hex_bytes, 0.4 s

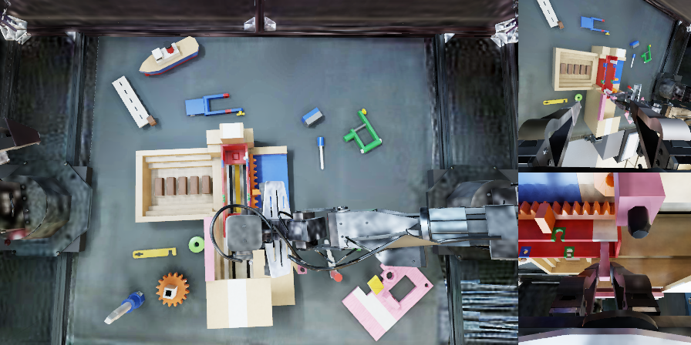R -30 568 -33, -70 72 -3, 5 0 -100, 11. L -254 305 61, 49 86 11, 84 -50 18, 61. Camera 699, 0 99 12, 100 0 0

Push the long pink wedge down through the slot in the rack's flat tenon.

8137FC825800800800FFF800800800800800800003
